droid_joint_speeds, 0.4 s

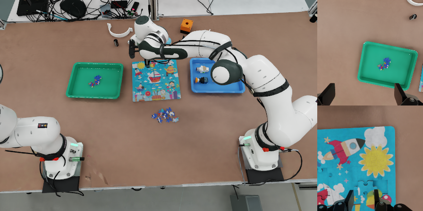R joints 36 71 28 -44 -28 110 -33, 531 61 47, 0 -1 -100, 100 0 0, 34. L joints 3 -3 -9 -91 2 87 -12, 530 491 506, 0 4 -100, 10 -99 -4, 90. Camera -233 9 1076, 41 0 -91, -4 -100 -1

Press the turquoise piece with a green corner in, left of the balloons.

[0.01, 0.02, 0.00, 0.03, 0.00, -0.01, -0.01, 0.62, 0.00, 0.00, 0.00, 0.00, 0.00, 0.00, 0.00, 0.00]
